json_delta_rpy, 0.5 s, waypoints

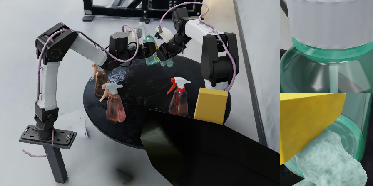R 372 -101 201, 36 46 -81, 82 -57 4, 43. L 416 -32 209, 76 -64 -10, -52 -69 50, 61. Camera -655 -185 838, 76 14 -64, 18 -98 0

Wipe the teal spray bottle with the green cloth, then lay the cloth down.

{"right": {"position": {"x": -4.9, "y": 0.7, "z": -10.6}, "rotation": {"roll": 0.1, "pitch": 1.0, "yaw": -0.4}, "grip": 0.40}, "left": {"position": {"x": 0.2, "y": -0.9, "z": 4.3}, "rotation": {"roll": -0.8, "pitch": -0.8, "yaw": 0.0}, "grip": 0.59}}
